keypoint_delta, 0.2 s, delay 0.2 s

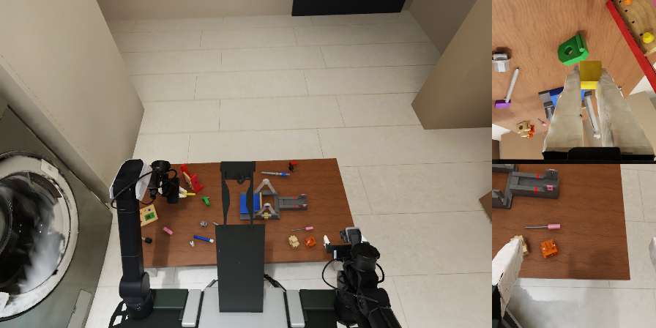R 305 902 319, 1 52 86, 99 -10 5, 101. L -297 1054 574, 32 91 27, -2 -28 96, 15. Camera 1455, -2 82 57, 100 2 0

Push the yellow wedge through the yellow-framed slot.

L557512487504507474480502513
